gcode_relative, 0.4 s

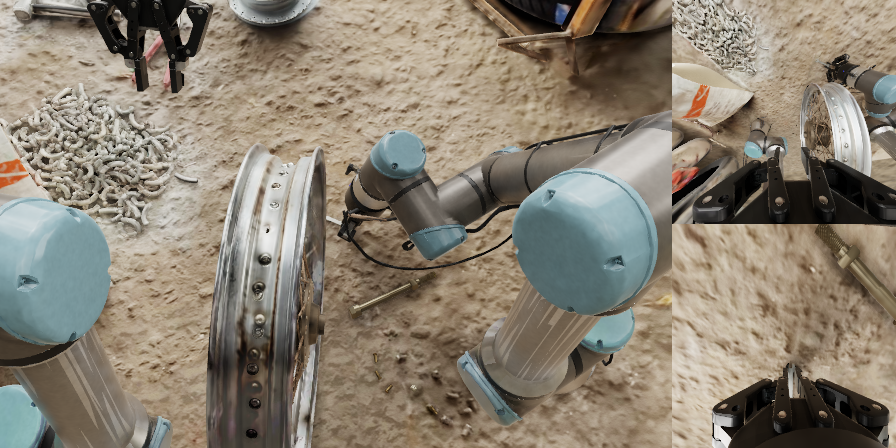R 308 -116 11, 15 21 -97, -80 59 0, 14. L 311 122 481, -54 14 -83, -26 -97 1, 36. Camera -197 7 1051, 44 -9 -90, -19 -98 0

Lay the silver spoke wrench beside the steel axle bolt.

T1 G91 G1 X-8.9 Y-22.6 Z32.1 A-0.1 B0.0 C2.4 S0.0
T2 G91 G1 X0.0 Y0.0 Z0.0 A0.0 B0.0 C0.0 S36.1
